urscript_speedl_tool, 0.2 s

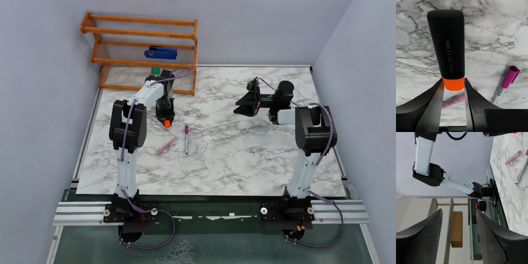R 162 761 542, -100 0 2, 0 100 -2, 43. L -134 908 556, 3 100 7, 100 -4 6, 24. Camera 941, 1 87 49, 100 -1 0

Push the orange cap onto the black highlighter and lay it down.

speedl(in_tool([0.000, 0.000, 0.000, 0.00, -0.01, 0.02]), a=5) # right
rq_move(128) # right
speedl(in_tool([0.001, 0.002, -0.001, 0.00, 0.02, 0.00]), a=5) # left
rq_move(255) # left
